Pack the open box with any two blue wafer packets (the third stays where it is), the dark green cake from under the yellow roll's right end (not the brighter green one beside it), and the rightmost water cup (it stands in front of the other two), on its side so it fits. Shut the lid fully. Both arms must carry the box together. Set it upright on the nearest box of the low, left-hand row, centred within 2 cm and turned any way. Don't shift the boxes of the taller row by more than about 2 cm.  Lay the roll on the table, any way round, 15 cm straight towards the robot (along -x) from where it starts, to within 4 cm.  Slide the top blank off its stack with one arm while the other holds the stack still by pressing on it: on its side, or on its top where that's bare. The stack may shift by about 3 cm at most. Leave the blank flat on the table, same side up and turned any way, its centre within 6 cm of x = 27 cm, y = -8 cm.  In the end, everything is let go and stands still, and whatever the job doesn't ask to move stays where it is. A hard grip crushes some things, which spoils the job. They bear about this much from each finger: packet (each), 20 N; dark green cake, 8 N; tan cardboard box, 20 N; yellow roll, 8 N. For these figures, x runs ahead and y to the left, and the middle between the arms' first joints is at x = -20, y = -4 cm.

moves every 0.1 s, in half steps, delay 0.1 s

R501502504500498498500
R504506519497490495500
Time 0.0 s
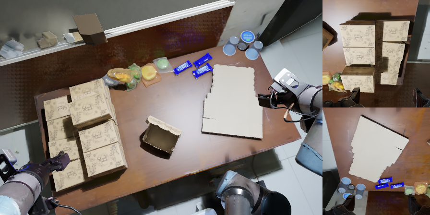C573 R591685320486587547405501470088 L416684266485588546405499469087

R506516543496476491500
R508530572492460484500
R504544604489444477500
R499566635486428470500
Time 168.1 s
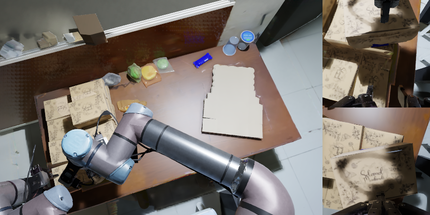C573 R431731264480597489550501414000 L404739248526596514548500412045

R542494520500482500500 L540502503500486500500
R542496522500484500500 L538502505500488500500
R542498522500486500500 L536502504500488500500
R544498525500488498500 L536502504500488500500
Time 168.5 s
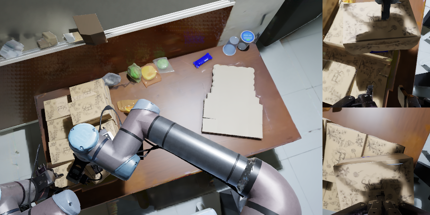C573 R436730266481597487557501418000 L409739248525596516553500415045

R544498525500488498500 L536502504500488500500
R542498524499488498500 L534504504500488500500
R542502524498490500500 L534504506500490500500
R539506526498492500500 L531504507500492500500
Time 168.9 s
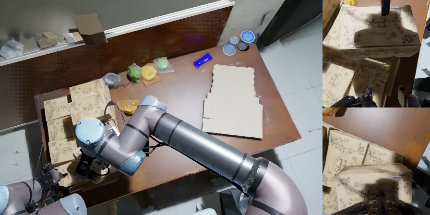C573 R441730269482597487561500421000 L413739249524596517557500418045

R539510526 L531506509500492500500
R539512526 L530506511500492500500
R537512525500496500500 L528506511500494500500
R533510524 L526504510500494500500
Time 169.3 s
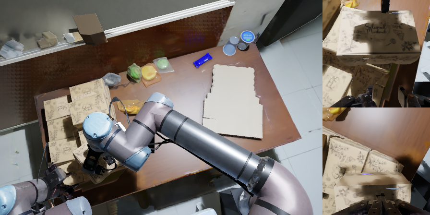C573 R445731273483597485563500423000 L417740250524596518560500420045

R528514521 L524504510
R525516518 L522504509500496500500
R521520515 L522506509
R518520512 L520506509500496500500
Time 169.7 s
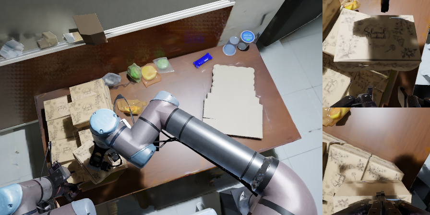C573 R449733275483597485564500423000 L420740251523595518562500421045

R514520511 L520506509
R512518509 L519504508
R510516509 L517504508500496502500
R509512506 L511504507
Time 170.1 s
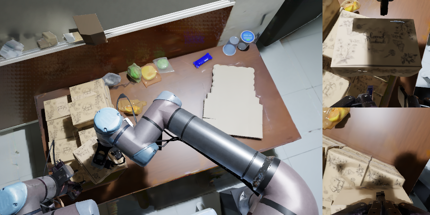C573 R451736277483597486564500423000 L423741252523595519563500422045

R505510503 L511504507
R502510499 L509504506
R499510498 L509504506
R497510495 L507502504
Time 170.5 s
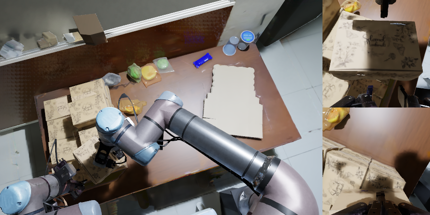C573 R451737278483597486564500423000 L424741253522596519564500423045

R497510495 L507502504
R497512495 L507502504
R497512495 L505502503
R497512495 L505502503
